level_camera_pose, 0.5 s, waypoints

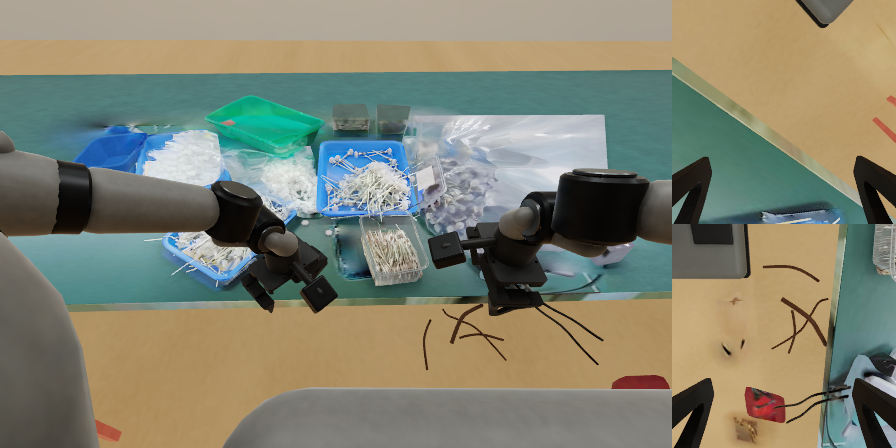R 239 441 297, 0 100 5, -1 -5 100, 89. L -85 524 336, 0 100 -2, -73 -1 -68, 90. Base. Camera 621, 0 72 70, 100 0 0
R560610324500600505499495600089 L479631334500600498427499432090 B500500500

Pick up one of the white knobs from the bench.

L479631334500600498427499432089 B525501500
